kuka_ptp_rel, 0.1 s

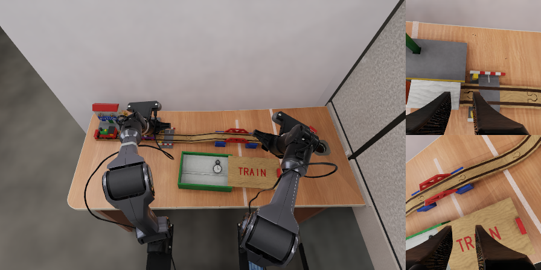R joints -28 67 -55 17 65 -3, 245 -215 194, 39 9 -91, -42 -87 -26, 24. L joints 13 94 -58 -18 33 24, 383 197 103, 48 -8 -87, 0 -100 9, 23. Camera -130 13 921, 50 -1 -86, -2 -100 0

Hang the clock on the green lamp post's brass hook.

R: PTP_REL {A1 -2.99, A2 -0.70, A3 0.83, A4 -0.22, A5 -1.69, A6 -6.47}
R: GRIP(24.2)
L: PTP_REL {A1 -3.22, A2 0.02, A3 -0.62, A4 1.22, A5 3.56, A6 -5.34}
L: GRIP(26.8)
